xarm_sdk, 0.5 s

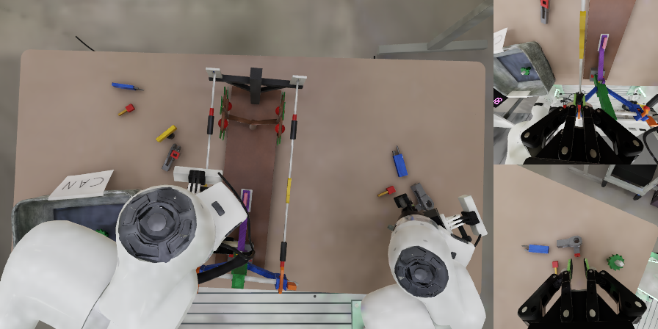R 349 -382 59, 12 -41 -91, -91 -42 7, 31. L 318 95 225, -26 5 -96, -10 -99 -2, 10. Camera 455 -8 852, 2 2 -100, -1 -100 -2
right.set_servo_cartesian([348.6, -381.6, 58.5, 175.4, -24.6, -63.3])
right.set_gripper_position(297)
left.set_servo_cartesian([317.6, 95.0, 225.5, -178.8, 15.5, -5.4])
left.set_gripper_position(100)

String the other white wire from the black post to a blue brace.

right.set_servo_cartesian([348.5, -381.5, 58.4, 175.5, -24.7, -63.3])
right.set_gripper_position(300)
left.set_servo_cartesian([321.8, 94.7, 226.8, -178.9, 15.2, -5.5])
left.set_gripper_position(3)
